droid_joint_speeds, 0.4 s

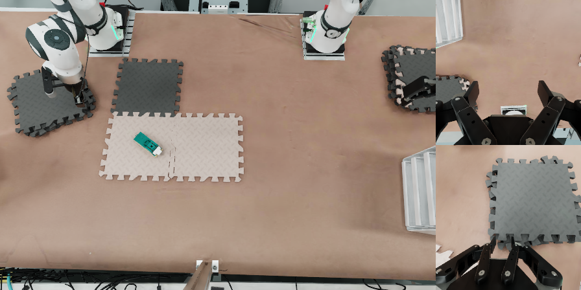R joints 7 -3 -10 -164 -53 161 117, 351 -551 66, 9 -27 -96, -94 -34 1, 42. L joints -12 -1 15 -97 0 95 6, 549 547 442, -3 -1 -100, -4 -100 1, 88. Camera 872 45 1041, -32 -2 -95, -2 100 -1

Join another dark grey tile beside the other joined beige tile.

[-0.02, 0.11, 0.00, 0.04, -0.16, 0.06, 0.15, 0.52, 0.00, 0.00, 0.00, 0.00, 0.00, 0.00, 0.00, 0.00]
